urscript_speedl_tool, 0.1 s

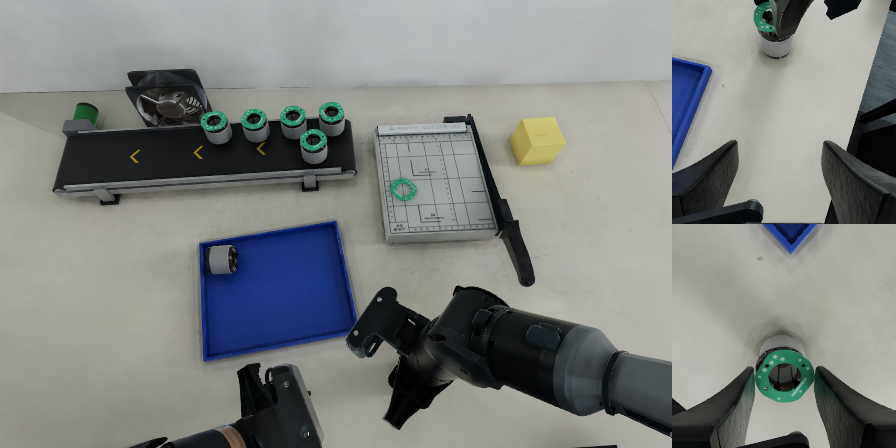R 105 566 79, -2 100 2, 60 0 80, 43. L -30 548 10, 53 82 22, 40 -1 -92, 62. Camera 589, 0 89 46, 100 0 0

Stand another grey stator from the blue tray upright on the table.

speedl(in_tool([0.000, 0.000, 0.000, -0.01, 0.02, -0.03]), a=5) # right
rq_move(158) # right
speedl(in_tool([0.000, 0.000, 0.000, 0.00, 0.00, 0.00]), a=5) # left
rq_move(95) # left
